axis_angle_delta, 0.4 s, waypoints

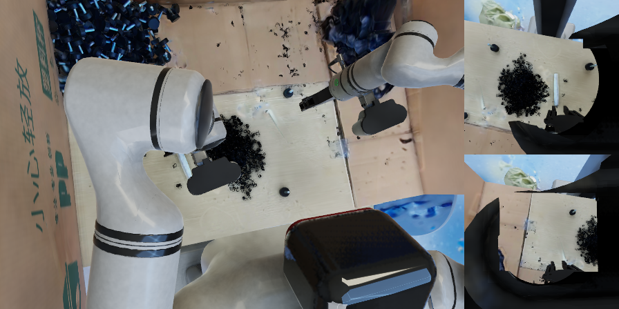R 316 -223 109, -1 0 -100, -21 98 0, 25. L 262 85 44, 0 -1 -100, -21 98 -1, 26. Camera 178 178 857, 6 -25 -97, -16 -96 24

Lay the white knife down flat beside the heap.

right position: 0.0 0.0 0.0; rotation: -0.89 0.21 -0.41 0.1; gripper: 2.6
left position: -0.2 0.1 -3.3; rotation: 0.04 0.08 1.00 0.4; gripper: 2.6
